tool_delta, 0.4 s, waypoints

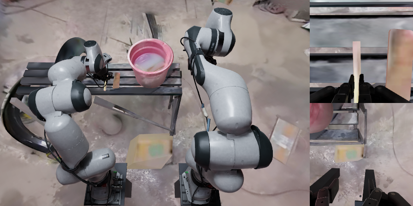R 228 789 598, -7 100 -5, 100 7 -1, 56. L -343 1086 750, 2 100 -1, 100 -1 1, 12. Camera 2039, 0 88 47, 100 0 0

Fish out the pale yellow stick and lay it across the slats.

R500500500500500500499 L517508499502501502488
